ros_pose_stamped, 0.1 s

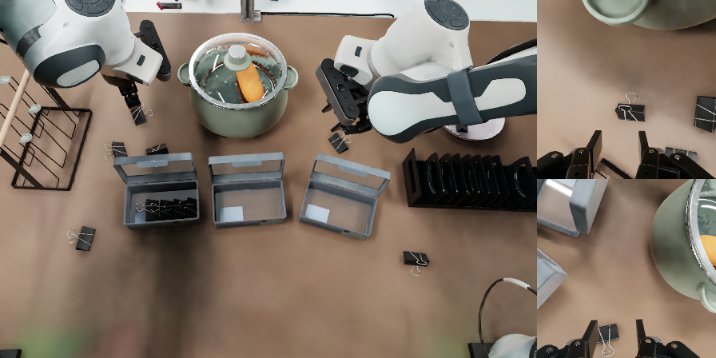R 503 -176 148, 16 28 -95, 88 40 27, 43. L 591 282 118, 26 12 -96, -87 -39 -29, 42. Camera -8 2 863, 45 -4 -89, -2 -100 4
right_pose: {position: {x: 0.5034, y: -0.1759, z: 0.1476}, orientation: {x: -0.524, y: -0.836, z: -0.164, w: 0.006}}
right_gripper: {position: 0.0425}
left_pose: {position: {x: 0.5907, y: 0.2821, z: 0.1177}, orientation: {x: -0.829, y: 0.539, z: -0.078, w: 0.124}}
left_gripper: {position: 0.0421}

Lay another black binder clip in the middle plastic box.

right_pose: {position: {x: 0.5134, y: -0.2029, z: 0.1363}, orientation: {x: -0.509, y: -0.844, z: -0.168, w: 0.008}}
right_gripper: {position: 0.0424}
left_pose: {position: {x: 0.5908, y: 0.2822, z: 0.1177}, orientation: {x: -0.829, y: 0.540, z: -0.078, w: 0.124}}
left_gripper: {position: 0.0423}
